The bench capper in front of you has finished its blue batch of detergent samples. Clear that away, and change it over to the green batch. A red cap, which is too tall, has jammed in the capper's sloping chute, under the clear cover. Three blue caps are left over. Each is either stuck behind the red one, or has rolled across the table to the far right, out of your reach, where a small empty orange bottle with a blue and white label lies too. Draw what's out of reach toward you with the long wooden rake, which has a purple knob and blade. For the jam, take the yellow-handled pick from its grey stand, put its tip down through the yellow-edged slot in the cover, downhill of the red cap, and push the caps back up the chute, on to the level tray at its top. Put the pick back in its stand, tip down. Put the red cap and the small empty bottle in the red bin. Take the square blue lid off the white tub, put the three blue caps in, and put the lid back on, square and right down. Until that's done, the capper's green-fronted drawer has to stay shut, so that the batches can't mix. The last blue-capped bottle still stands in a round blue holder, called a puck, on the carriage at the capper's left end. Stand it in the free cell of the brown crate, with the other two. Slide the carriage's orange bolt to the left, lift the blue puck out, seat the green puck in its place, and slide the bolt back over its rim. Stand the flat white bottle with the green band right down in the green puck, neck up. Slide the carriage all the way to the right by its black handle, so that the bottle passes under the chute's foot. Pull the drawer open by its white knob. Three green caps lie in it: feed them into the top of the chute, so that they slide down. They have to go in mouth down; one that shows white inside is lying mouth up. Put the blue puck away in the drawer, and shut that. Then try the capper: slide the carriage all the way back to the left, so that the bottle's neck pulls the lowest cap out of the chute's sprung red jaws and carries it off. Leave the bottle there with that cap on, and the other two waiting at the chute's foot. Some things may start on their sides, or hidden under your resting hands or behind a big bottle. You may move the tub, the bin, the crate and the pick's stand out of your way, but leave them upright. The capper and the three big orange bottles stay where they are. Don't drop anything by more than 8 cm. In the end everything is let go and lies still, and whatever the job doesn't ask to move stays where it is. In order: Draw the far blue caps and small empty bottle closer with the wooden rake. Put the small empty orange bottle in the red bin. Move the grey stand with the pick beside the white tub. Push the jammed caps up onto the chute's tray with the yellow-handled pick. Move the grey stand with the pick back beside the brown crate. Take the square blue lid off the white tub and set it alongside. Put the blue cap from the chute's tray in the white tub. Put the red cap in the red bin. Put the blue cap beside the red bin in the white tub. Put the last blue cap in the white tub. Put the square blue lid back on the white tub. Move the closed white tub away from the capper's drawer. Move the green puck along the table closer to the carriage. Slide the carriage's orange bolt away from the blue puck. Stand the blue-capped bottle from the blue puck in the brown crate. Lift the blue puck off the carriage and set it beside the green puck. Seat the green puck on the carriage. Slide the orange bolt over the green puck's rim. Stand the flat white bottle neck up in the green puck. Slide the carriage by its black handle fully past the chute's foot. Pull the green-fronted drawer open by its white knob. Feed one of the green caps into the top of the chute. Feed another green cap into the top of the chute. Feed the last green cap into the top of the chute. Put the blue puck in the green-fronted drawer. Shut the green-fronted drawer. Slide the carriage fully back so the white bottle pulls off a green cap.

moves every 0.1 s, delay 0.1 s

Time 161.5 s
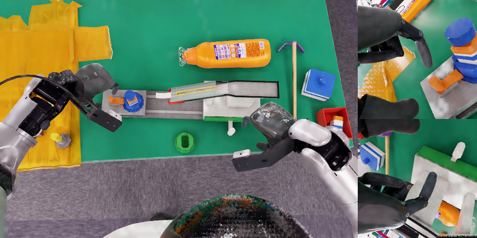C576 R549712293483599500445491583055e613682229 L444726324495600494431492428045e397668260

L507522503500500500494
L504517500
L502513498
L502511497e503497504
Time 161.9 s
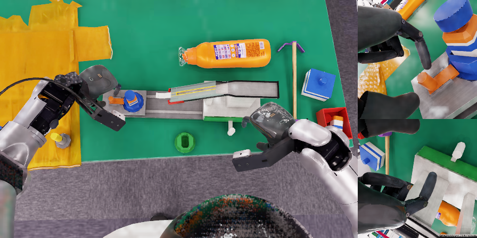C576 R549712293483599500445491583055e613682229 L445733326494600495432493427036e401669261

L502506498499501500475e501496504
L498501500500501501475
L500500500500500500494
hold
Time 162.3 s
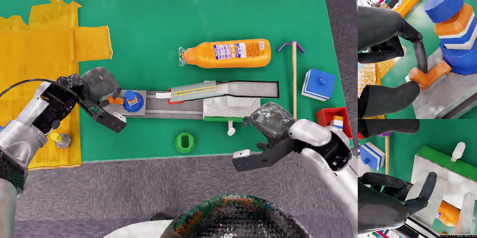C576 R549712293483599500445491583055e613682229 L446735325494600495431492428014e402669262

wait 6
L498500500
L495500500
L492500500
L490500501
L492500501
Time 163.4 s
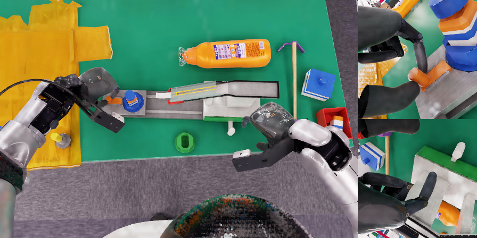C576 R549712293483599500445491583054e613682229 L444735325495600495431492428014e401669262

L494500500
L496500500e496494503
L498500500e497494503
L498500500
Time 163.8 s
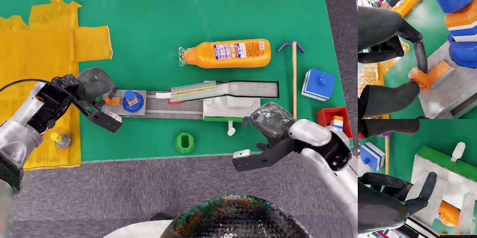C576 R549712293483599500445491583054e613682229 L443735325495600495432493427015e400668262

L498500500
L498500500
L498500500
L498500500
L498500500
L498499500500500500516
L498498500500500500516
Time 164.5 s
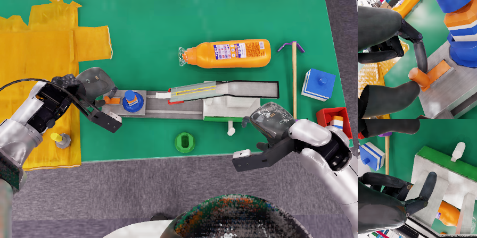C576 R549712293483599500445491583054e613682229 L443735325495600495431493428016e400667263

L498497501500500500512
L499495501500500500507
L500482501
L500469501
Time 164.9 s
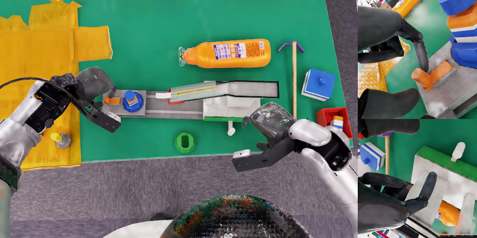C576 R549712293483599500445491583054e613682229 L442733325495600494431492428026e399666262

L510460501503501497511
L520458498505502495511
L529464495506503494515
L532471494506503494511e496495501
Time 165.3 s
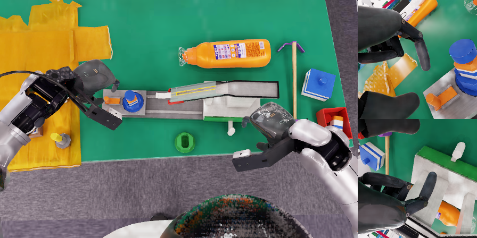C576 R549712293483599500445491583054e613682229 L448718324499600498430498429037e393663262

L529485493504503496510e502499502
L523496495504502498507
L514501497
L505501498
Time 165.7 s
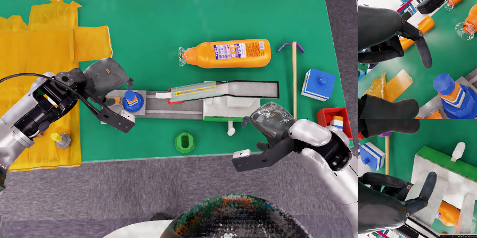C576 R549712293483599500445491583054e613682229 L459712322504600504428506431046e394663262

hold
hold
L506512504
L512524508
L510526503
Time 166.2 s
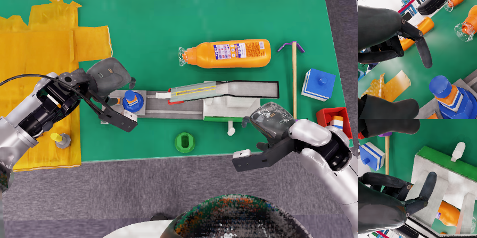C576 R549712293483599500445491583054e613682229 L460715324504600505428507431047e396664262

L505521500
L501515499
L501510498
L501505499499500500475
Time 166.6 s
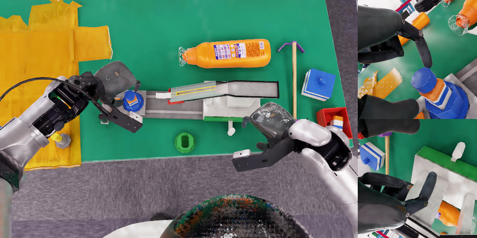C576 R549712293483599500445491583054e613682229 L462722325504600505428506431047e400667263

L501503499499500500475
L501501499500500499490
hold
hold
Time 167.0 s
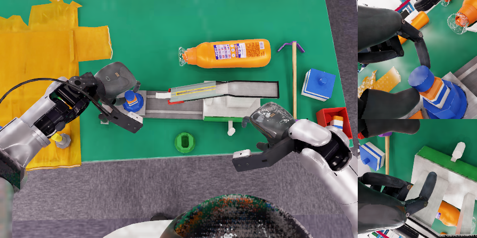C576 R549712293483599500445491583054e613682229 L462723325505600504428506431028e401667263

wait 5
L501500500
L501500501
L501498501
L501497502
L501495502
L501493502
L501492501
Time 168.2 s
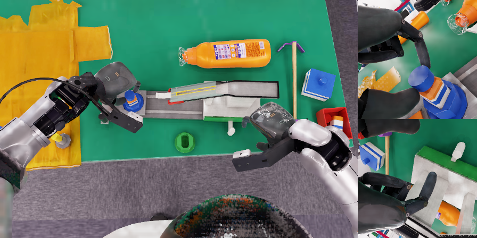C576 R549712293483599500445491583054e613682229 L462723325505600504428506431028e401667263

L500493501
L500492502
L500491502
L501490502
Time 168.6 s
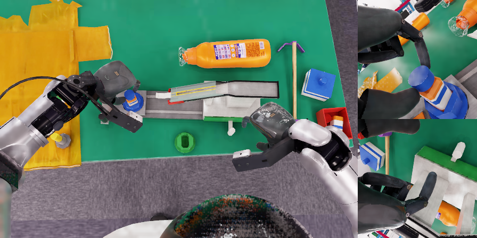C576 R549712293483599500445491583054e613682229 L462721324505600504428506431028e400666263

L500490502
L500489502
L500487503
L500482503
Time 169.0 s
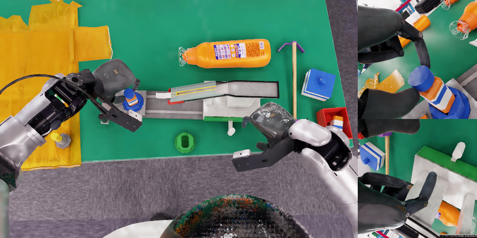C576 R549712293483599500445491583054e613682229 L462717324505600504428506431028e398665263

L500477503
L474481497501489501500
L450488491501479501500
L436496485500476501500
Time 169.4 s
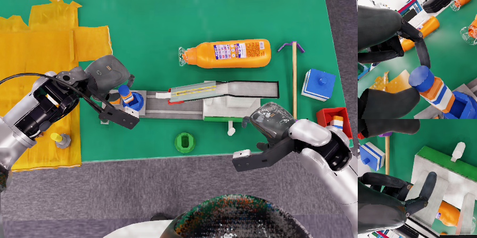C576 R549712293483599500445491583054e613682229 L456710323505600505436507424028e392663260

L439495483500477500500
L438495484500476501500
L439495485500476501500
L439495484500476501500
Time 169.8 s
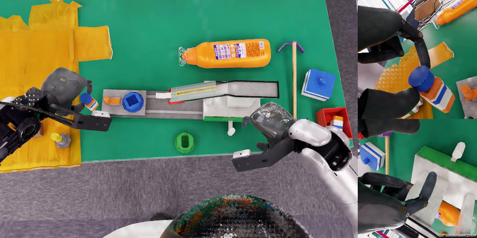C576 R549712293483599500445491583054e613682229 L431707316502600506467507406028e376661243

L439495484500476501500
L439495484500477501500
L439495484500477502500
L439495484500476502500
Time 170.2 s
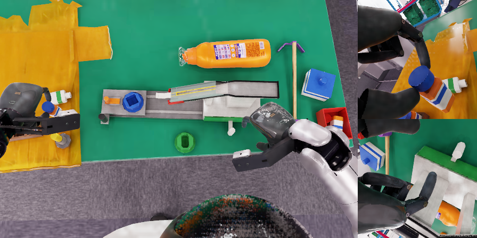C576 R549712293483599500445491583054e613682229 L407705309500600507502507400028e365652228

L440495484500476501500e485469475
L440495484499477501500e487467480
L441496483499477501500
L462509489499486502500
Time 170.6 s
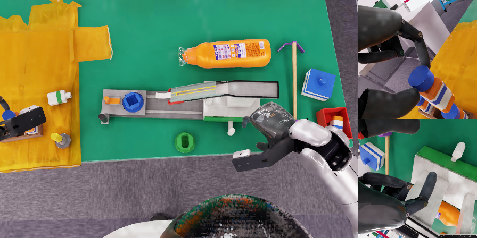C576 R549712293483599500445491583054e613682229 L383702302498600507537507407028e359641219

L484521495499495502500
L497533498
L500539500
L502533500
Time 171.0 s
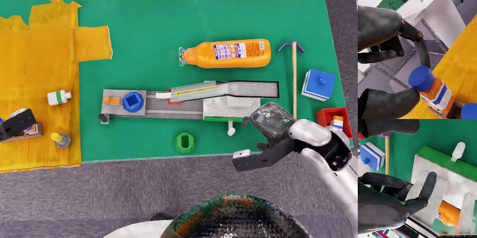C576 R549712293483599500445491583054e613682229 L375712300495600506544507411028e360642217

L502522501
L500509502
L501502502
L500499503
